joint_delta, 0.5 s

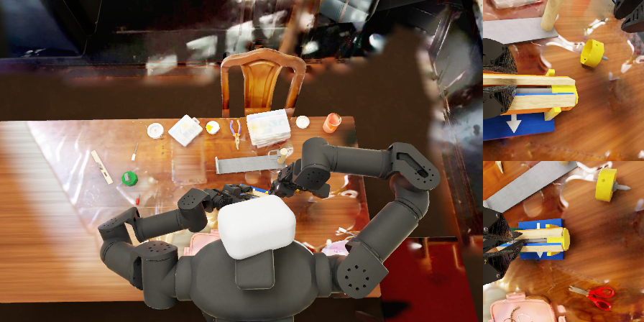R joints -100 -49 96 -130 66 -70 21, 284 -92 225, 1 27 -96, -96 28 7, 12. L joints -29 49 -71 -133 -18 42 -37, 315 -16 92, 24 -59 -77, -85 25 -46, 14. Camera 28 25 1325, 33 0 -94, -2 -100 0

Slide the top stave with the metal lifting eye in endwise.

R500500500500500500500499 L504552524436518512491498
